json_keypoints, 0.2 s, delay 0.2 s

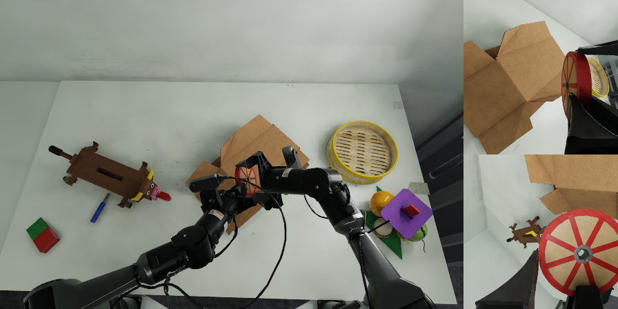R 317 -48 243, 26 65 -71, -69 -39 -61, 89. L 291 -26 254, 72 -38 -58, 0 -84 55, 12. Camera 62 -21 943, 42 2 -91, 2 -100 -2
{"right": {"points": [286.1, -126.3, 328.2, 355.2, -26.7, 276.4, 279.7, -68.9, 209.7]}, "left": {"points": [204.4, 20.0, 324.2, 290.5, -39.2, 263.2, 290.6, -12.5, 245.7]}}

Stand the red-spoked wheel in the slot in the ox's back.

{"right": {"points": [285.5, -126.3, 327.3, 357.2, -24.0, 278.6, 275.0, -71.0, 205.6]}, "left": {"points": [204.4, 21.4, 325.8, 290.9, -32.7, 261.8, 290.8, -16.1, 250.8]}}
